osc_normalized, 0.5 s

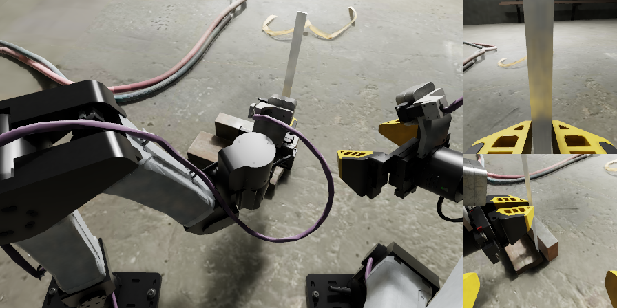R 179 -202 212, 72 55 -42, 57 -81 -8, 93. L 282 -89 156, 92 -39 -5, -39 -92 0, 14. Camera -80 -11 562, 57 3 -82, 1 -100 -2

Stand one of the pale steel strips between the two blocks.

[0.000, 0.000, 0.000, 0.000, 0.000, 0.000, -0.98, -0.001, -0.003, 0.002, -0.003, -0.006, 0.008, 0.39]
